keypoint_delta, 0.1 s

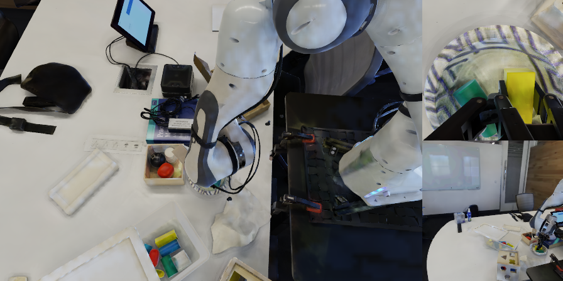R -22 891 334, -13 99 -12, -66 0 75, 30. Camera 914, 0 89 46, 100 0 0

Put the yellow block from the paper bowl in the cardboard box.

R506464505480500522519500477
